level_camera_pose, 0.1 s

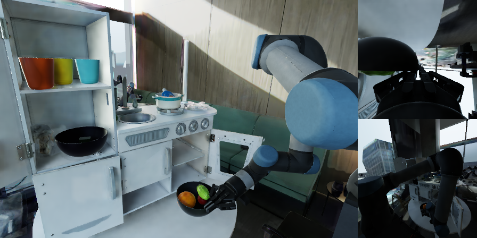R 132 518 594, -82 38 -43, 50 8 -86, 6. Camera 692, 1 29 96, 100 -3 0
R533629399418538457550508414006

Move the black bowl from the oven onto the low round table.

R530643394424537447559508420000
